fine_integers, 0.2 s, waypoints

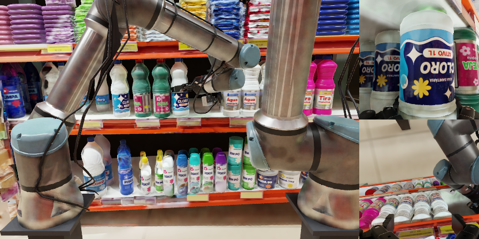R 427 -268 1001, 20 -3 -98, 14 99 0, 88. L 586 42 719, 64 75 -18, -76 65 0, 72. Camera -562 -4 861, 97 4 -24, 3 -100 -3
42698,-26781,100070,2008,29265,-279,8760,58595,4248,71888,-7475,16260,6268,7247

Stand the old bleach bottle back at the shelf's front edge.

42697,-26779,100067,1999,29264,-291,8760,58450,4489,71922,-7476,16259,6269,8716
